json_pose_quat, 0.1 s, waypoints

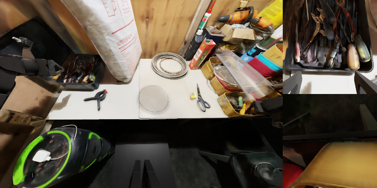R 366 -687 43, 9 -24 -97, 19 96 -22, 31. L 544 458 219, 67 0 -74, 1 -100 0, 67. Base. Camera 220 26 512, 51 -3 -86, -2 -100 2
{"right": {"position": [0.366, -0.687, 0.043], "rotation": [0.054, 0.090, 0.988, -0.118], "gripper": 0.031}, "left": {"position": [0.544, 0.458, 0.219], "rotation": [0.001, -0.934, -0.002, -0.358], "gripper": 0.067}, "base": [0.000, 0.000, 0.000]}

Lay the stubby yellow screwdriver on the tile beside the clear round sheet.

{"right": {"position": [0.366, -0.689, 0.041], "rotation": [0.055, 0.090, 0.987, -0.118], "gripper": 0.032}, "left": {"position": [0.543, 0.457, 0.220], "rotation": [0.007, -0.934, 0.004, -0.357], "gripper": 0.068}, "base": [0.000, 0.000, -0.001]}
